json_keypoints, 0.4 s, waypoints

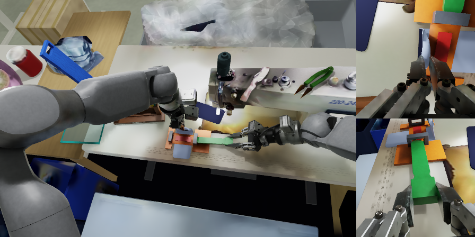R 477 -26 19, 3 88 -48, 100 -5 -2, 30. L 517 144 49, 0 -8 -100, -100 1 0, 8. Camera 154 -2 870, 44 18 -88, 8 -98 -16
{"right": {"points": [473.0, -131.0, 76.7, 452.1, -24.5, 19.7, 501.9, -26.9, 18.7]}, "left": {"points": [517.2, 153.5, 168.6, 503.0, 144.3, 49.0, 531.1, 144.0, 49.0]}}

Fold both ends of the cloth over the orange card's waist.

{"right": {"points": [473.1, -130.9, 76.8, 467.1, -25.2, 19.5, 487.0, -26.2, 19.1]}, "left": {"points": [505.8, 153.4, 166.2, 495.6, 144.3, 46.6, 515.6, 144.0, 46.6]}}
